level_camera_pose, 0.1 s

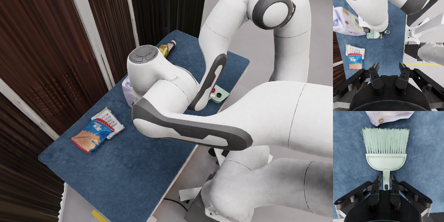R 2 916 532, 0 100 1, 61 0 79, 27. L -52 637 365, 0 100 2, 83 1 -55, 63. Camera 936, 0 83 55, 100 0 0
R500729383500600501561500579027 L487659341500600502583501445063

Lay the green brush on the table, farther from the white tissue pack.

R500729383500600501561500579000 L487659341500600502583501445055
